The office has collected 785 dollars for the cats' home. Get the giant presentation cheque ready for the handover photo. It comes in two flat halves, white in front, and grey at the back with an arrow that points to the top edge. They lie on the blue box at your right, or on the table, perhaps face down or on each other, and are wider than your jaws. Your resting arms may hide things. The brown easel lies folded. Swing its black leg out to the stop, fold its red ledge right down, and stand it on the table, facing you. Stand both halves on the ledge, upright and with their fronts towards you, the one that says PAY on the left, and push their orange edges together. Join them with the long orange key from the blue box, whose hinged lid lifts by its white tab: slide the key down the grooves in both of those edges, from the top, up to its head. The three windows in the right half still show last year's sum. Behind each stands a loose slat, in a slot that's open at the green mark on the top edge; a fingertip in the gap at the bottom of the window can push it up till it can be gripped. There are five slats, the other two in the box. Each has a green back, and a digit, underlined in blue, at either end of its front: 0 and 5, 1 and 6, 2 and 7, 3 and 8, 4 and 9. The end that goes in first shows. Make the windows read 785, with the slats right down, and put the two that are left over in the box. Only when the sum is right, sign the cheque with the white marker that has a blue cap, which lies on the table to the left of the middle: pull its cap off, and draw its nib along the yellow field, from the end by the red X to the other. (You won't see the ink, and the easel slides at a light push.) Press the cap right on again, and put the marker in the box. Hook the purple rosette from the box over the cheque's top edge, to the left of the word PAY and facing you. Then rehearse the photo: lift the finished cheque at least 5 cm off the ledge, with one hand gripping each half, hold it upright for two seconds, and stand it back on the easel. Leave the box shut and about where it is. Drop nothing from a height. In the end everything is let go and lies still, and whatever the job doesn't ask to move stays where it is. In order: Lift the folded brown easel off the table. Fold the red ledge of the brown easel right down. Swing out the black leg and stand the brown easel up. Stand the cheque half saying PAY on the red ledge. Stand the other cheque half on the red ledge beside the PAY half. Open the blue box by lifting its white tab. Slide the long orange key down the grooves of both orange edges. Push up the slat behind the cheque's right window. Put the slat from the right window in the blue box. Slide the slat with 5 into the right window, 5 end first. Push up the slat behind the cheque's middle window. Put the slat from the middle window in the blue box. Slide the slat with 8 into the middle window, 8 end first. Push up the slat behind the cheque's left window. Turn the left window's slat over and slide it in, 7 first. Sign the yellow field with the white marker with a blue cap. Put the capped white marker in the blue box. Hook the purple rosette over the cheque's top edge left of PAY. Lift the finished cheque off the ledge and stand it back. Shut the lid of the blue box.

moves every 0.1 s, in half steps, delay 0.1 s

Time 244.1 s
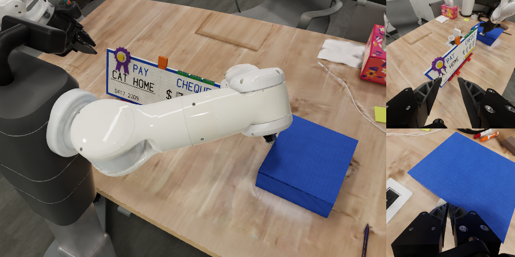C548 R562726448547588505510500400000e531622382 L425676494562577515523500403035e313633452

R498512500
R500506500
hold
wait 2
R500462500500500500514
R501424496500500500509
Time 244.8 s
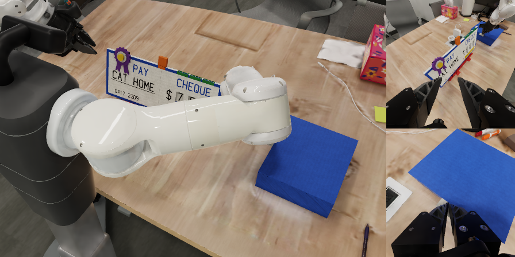C548 R561726446546589503509499400003e532625379 L425676494562577515523500403035e313633452

R506412499502500500518
R505420497502500500511e503492454
R505428493502500500521e503500456
R503434493504500499515
R503450495502500500513
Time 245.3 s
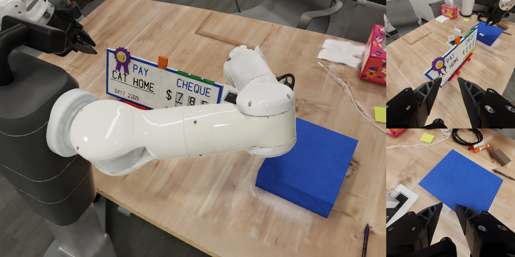C548 R562707444547588503509499400034e532622370 L425676494562577515523500403035e313633452

R502464500502500500506
R500484500
R498494502
hold
hold
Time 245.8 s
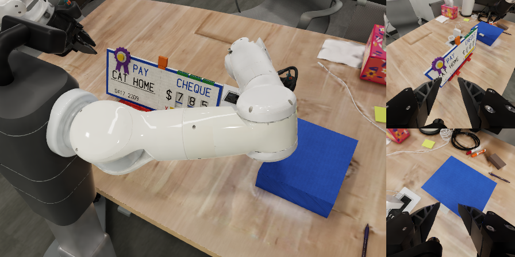C548 R563703444547588504509500400039e532621368 L425676494562577515523500403035e313633452

hold
hold
hold
hold
hold
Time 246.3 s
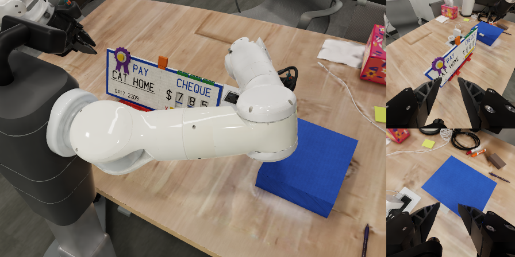C548 R563703444547588504509500400039e532621368 L425676494562577515523500403035e313633452

hold
hold
hold
hold
hold
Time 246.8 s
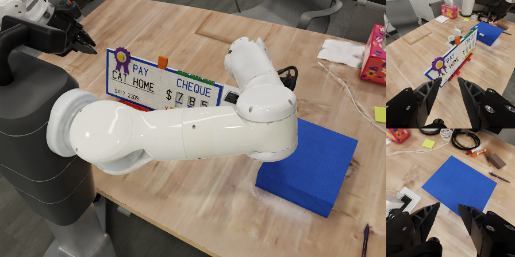C548 R563703444547588504509500400039e532621368 L425676494562577515523500403035e313633452

done
